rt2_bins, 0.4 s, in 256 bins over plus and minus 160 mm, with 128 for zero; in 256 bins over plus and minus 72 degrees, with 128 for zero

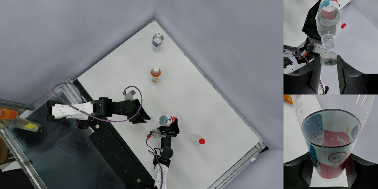R 381 -52 162, 68 73 -1, 48 -43 76, 55. L 269 49 295, 55 -53 -65, 74 -4 67, 29. Camera 223 27 1247, 11 14 -98, 77 -63 0

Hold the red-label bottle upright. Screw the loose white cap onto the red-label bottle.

0 128 128 127 128 128 128 216 128 127 128 128 128 128 255
